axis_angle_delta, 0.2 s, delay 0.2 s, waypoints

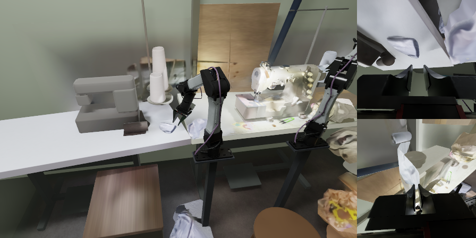R 268 -482 324, 76 0 -65, -65 -1 -76, 9. L 243 432 67, 5 33 -94, -59 -75 -29, 32. Camera -737 562 767, 82 -12 -57, -15 -99 -1

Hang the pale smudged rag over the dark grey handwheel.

right position: 0.0 0.0 -0.1; rotation: 0.98 0.12 0.17 2.1; gripper: 0.0
left position: 0.0 0.0 0.0; rotation: 0.95 -0.30 -0.05 0.3; gripper: 3.3
